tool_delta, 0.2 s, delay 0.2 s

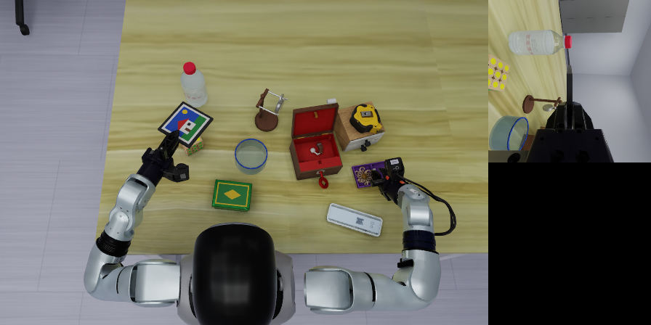R 356 921 321, -14 70 71, -98 0 -19, 20. L -139 783 356, 41 17 89, 8 -98 15, 6. Camera 975, 1 94 35, 100 -2 0

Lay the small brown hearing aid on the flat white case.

R440542503494496505500 L500500500500500500494
